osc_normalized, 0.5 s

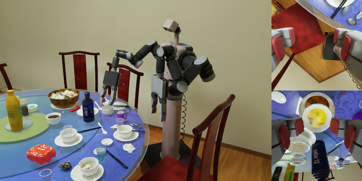R 571 -56 95, 33 27 -90, -50 86 8, 59. L 344 424 169, 1 -1 -100, 3 -100 1, 106. Camera 951 1677 850, -32 -88 -34, -94 34 0

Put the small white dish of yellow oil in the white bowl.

[0.025, -0.004, -0.017, 0.004, 0.002, -0.028, -0.09, 0.000, 0.000, 0.000, 0.000, 0.000, 0.000, -1.00]
